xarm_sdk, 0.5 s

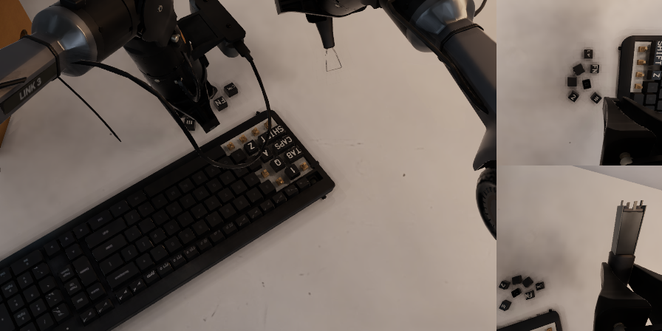R 549 -50 108, 54 19 -82, 34 -94 1, 24. L 412 100 61, 13 -16 -98, -80 -60 -1, 14. Camera 21 -1 674, 45 4 -89, 6 -100 -2
right.set_servo_cartesian([549.2, -50.5, 108.5, 179.6, -34.7, 20.3])
right.set_gripper_position(201)
left.set_servo_cartesian([412.3, 99.9, 61.4, -179.4, -12.0, -53.0])
left.set_gripper_position(116)

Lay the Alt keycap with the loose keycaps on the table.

right.set_servo_cartesian([549.3, -50.4, 108.6, 179.6, -34.8, 20.3])
right.set_gripper_position(0)
left.set_servo_cartesian([431.0, 147.3, 32.7, -180.4, -10.5, -53.1])
left.set_gripper_position(96)
